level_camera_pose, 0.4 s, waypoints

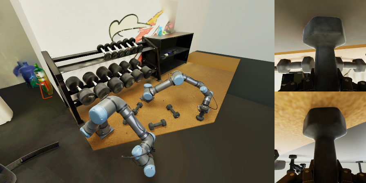R 767 971 978, -51 49 -71, 81 0 -59, 40. L 79 982 595, -1 50 87, -100 -1 0, 40. Camera 1029, 0 55 83, 100 0 0
R692743495449549429581500441040 L520746399499550587400499500040

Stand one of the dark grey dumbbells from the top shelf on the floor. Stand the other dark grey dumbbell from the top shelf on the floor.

R692743495449549429581500441066 L520746399499550587400499500065
